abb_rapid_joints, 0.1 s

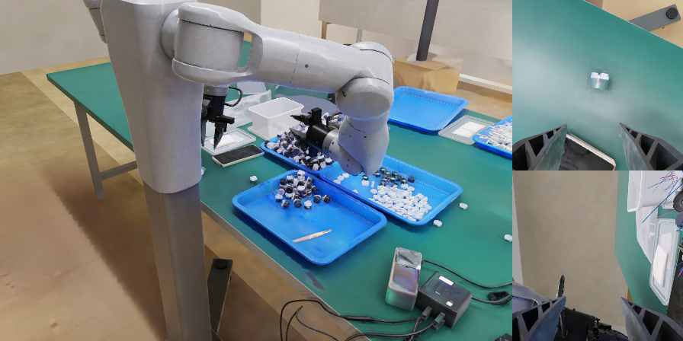R joints -14 -53 -45 -71 138 29 68, 385 -18 160, 0 100 0, 0 0 -100, 38. L joints -16 -41 51 -126 -3 2 -52, 207 151 81, -21 -9 -97, -44 90 2, 38. Camera -391 -798 651, 55 66 -51, 77 -63 0
T_ROB_R: MoveAbsJ [-14.2,-52.7,-45.0,-71.4,138.1,28.9,67.7], vmax, fine, tool0;
T_ROB_R: g_MoveTo 37.7;
T_ROB_L: MoveAbsJ [-15.9,-41.1,51.1,-126.0,-2.7,2.3,-51.6], vmax, fine, tool0;
T_ROB_L: g_MoveTo 37.5;

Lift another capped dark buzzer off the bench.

T_ROB_R: g_MoveTo 37.8;
T_ROB_L: MoveAbsJ [-14.3,-42.1,52.0,-127.5,-0.1,1.8,-50.3], vmax, fine, tool0;
T_ROB_L: g_MoveTo 38.0;
